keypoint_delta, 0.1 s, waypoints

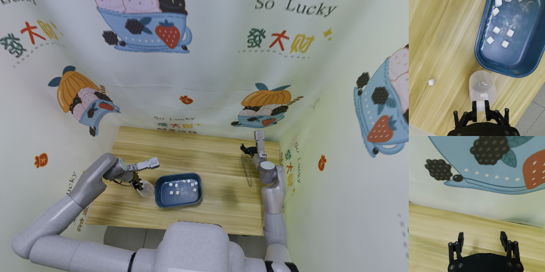R 244 1039 476, -9 60 79, 99 1 11, 70. L -323 1040 277, 12 99 6, 43 0 -90, 15. Camera 1181, 0 89 46, 100 0 0

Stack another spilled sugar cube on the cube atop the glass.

L503498492498500509499500497
